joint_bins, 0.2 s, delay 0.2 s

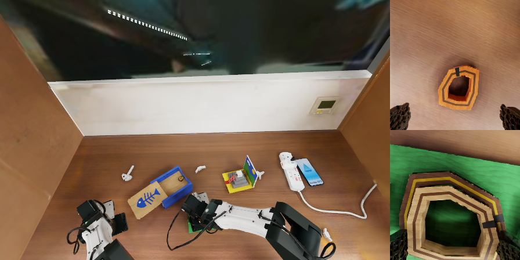R joints 58 109 66 -33 13 40, 233 59 36, 31 10 -95, 29 -96 0, 69. L joints 45 77 38 -33 7 22, 196 425 55, 30 14 -94, 39 -92 -1, 72. Camera -49 68 882, 69 2 -72, 0 -100 -3

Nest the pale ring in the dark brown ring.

128 129 129 126 129 130 239 128 128 128 128 128 128 210
